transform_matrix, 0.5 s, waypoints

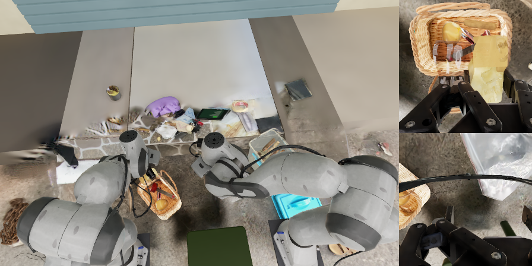R 276 -28 327, 0 0 -100, -18 -98 0, 88. L 329 267 263, -10 -4 -99, 83 55 -10, 45. Camera -100 46 1378, 50 -3 -87, -9 -100 -2
right matrix: 0.984 -0.179 0.003 0.276 -0.179 -0.984 0.000 -0.028 0.003 0.000 -1.000 0.327; gripper: 0.088
left matrix: -0.556 0.826 -0.095 0.329 0.831 0.554 -0.041 0.267 0.019 -0.102 -0.995 0.263; gripper: 0.045

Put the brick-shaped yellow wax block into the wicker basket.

right matrix: 0.984 -0.177 0.003 0.277 -0.177 -0.984 -0.001 -0.028 0.003 0.001 -1.000 0.328; gripper: 0.087
left matrix: -0.630 0.770 -0.099 0.299 0.776 0.629 -0.043 0.236 0.029 -0.103 -0.994 0.208; gripper: 0.004
